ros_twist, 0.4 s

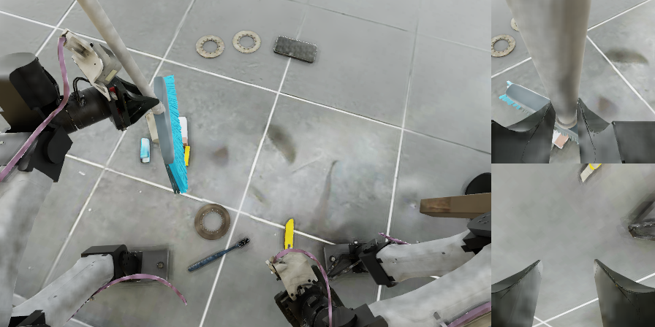R -86 -120 117, 21 14 -97, 55 -84 0, 52. L 332 194 278, 59 -76 -27, -80 -61 -1, 21. Camera 30 21 737, 32 -3 -95, -3 -100 2

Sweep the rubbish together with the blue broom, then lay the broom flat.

right_twist: {linear: {x: 0.000, y: 0.000, z: 0.000}, angular: {x: 0.00, y: 0.00, z: 0.00}}
right_gripper: {position: 0.053}
left_twist: {linear: {x: 0.028, y: 0.089, z: -0.012}, angular: {x: 0.29, y: -0.01, z: 0.28}}
left_gripper: {position: 0.000}
